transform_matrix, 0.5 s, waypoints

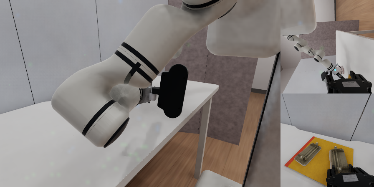R 504 -16 35, 74 16 -66, 32 -94 13, 45. L 186 199 167, 36 -93 -8, 5 10 -99, 61. Camera -87 619 287, 57 -76 -32, -80 -60 0
right matrix: 0.595 0.317 0.738 0.504 0.302 -0.940 0.160 -0.016 0.745 0.128 -0.655 0.035; gripper: 0.045
left matrix: -0.931 0.050 0.362 0.186 -0.356 0.104 -0.929 0.199 -0.084 -0.993 -0.079 0.167; gripper: 0.061

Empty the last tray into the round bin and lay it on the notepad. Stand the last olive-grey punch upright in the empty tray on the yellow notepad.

right matrix: 0.587 0.318 0.744 0.507 0.307 -0.938 0.159 -0.016 0.749 0.135 -0.649 0.038; gripper: 0.000
left matrix: -0.931 0.051 0.362 0.186 -0.356 0.105 -0.929 0.199 -0.086 -0.993 -0.079 0.167; gripper: 0.062
